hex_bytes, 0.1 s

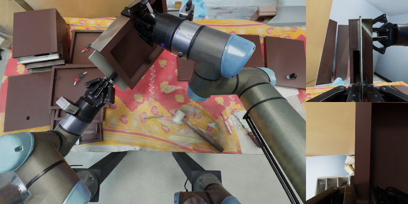R -70 301 307, -79 23 57, 18 97 -14, 22. L -139 400 168, 57 1 82, 80 -23 -55, 5. Camera 730, 0 98 19, 100 0 0

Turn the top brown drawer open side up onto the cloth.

7FF8238327137FF802FFE7DF82C7FE7F87FE71CFFF
